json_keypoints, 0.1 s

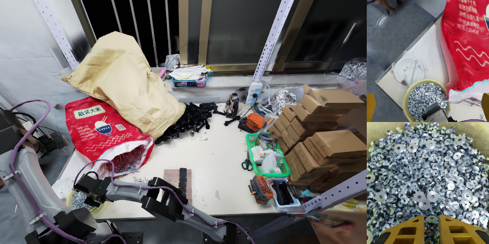R 183 371 49, 19 58 -79, 95 -31 0, 9. L 235 443 354, 46 41 -79, 67 -74 0, 93. Camera -91 -50 827, 69 -1 -72, -3 -100 -1
{"right": {"points": [160.2, 301.4, 143.9, 169.0, 375.9, 49.1, 196.7, 366.8, 49.0]}, "left": {"points": [180.8, 394.0, 449.3, 273.3, 401.2, 354.5, 197.7, 485.2, 354.4]}}

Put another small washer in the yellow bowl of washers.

{"right": {"points": [158.1, 308.0, 154.5, 169.6, 386.5, 63.7, 191.8, 379.8, 63.7]}, "left": {"points": [180.8, 394.0, 449.3, 273.4, 401.0, 354.5, 197.9, 485.1, 354.3]}}
